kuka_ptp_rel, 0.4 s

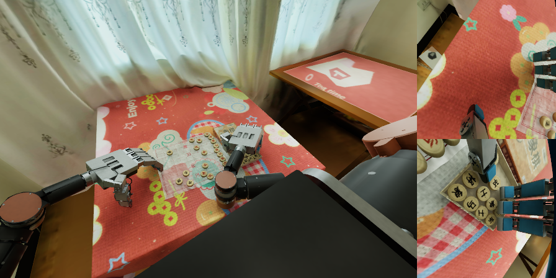R joints 123 -96 22 67 -58 -120 -97, 484 -427 15, -7 -13 -99, 0 99 -13, 15, tips -98 -68 134, -92 -101 129, -61 -108 118, -36 -122 113. L joints -128 -91 -57 63 -74 -45 -115, 526 47 32, -3 24 -97, 78 -60 -17, 145, tips -104 36 147, -159 208 125, -127 221 126, -95 234 127. Torso joints 420. Base. Head -32 46. Camera 120 -32 613, 60 -36 -72, -52 -85 0

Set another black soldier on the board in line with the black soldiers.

R: PTP_REL {A1 1.32, A2 0.10, A3 0.18, A4 2.78, A5 -0.59, A6 -1.27, A7 -3.53}
R: GRIP(14.6)
L: GRIP(144.5)
